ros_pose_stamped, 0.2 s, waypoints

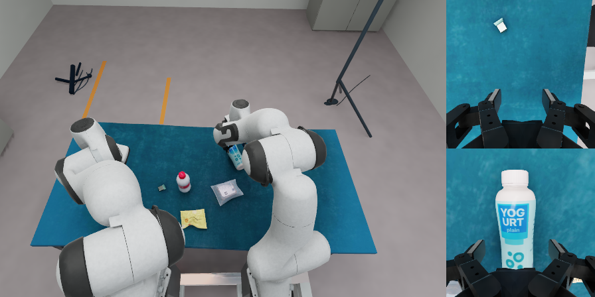R 566 -132 90, -1 -1 -100, 39 -92 0, 85. L 330 372 239, -1 0 -100, -100 6 1, 55. Camera -146 -26 1154, 56 -3 -83, -2 -100 3
right_pose: {position: {x: 0.5665, y: -0.1321, z: 0.0895}, orientation: {x: 0.980, y: 0.200, z: -0.003, w: 0.003}}
right_gripper: {position: 0.0849}
left_pose: {position: {x: 0.3300, y: 0.3718, z: 0.2394}, orientation: {x: 0.687, y: -0.726, z: -0.003, w: 0.004}}
left_gripper: {position: 0.0551}

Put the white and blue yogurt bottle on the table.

right_pose: {position: {x: 0.5663, y: -0.1322, z: 0.0895}, orientation: {x: 0.980, y: 0.200, z: -0.004, w: 0.003}}
right_gripper: {position: 0.0850}
left_pose: {position: {x: 0.3297, y: 0.3699, z: 0.2412}, orientation: {x: 0.687, y: -0.726, z: -0.003, w: 0.001}}
left_gripper: {position: 0.0550}
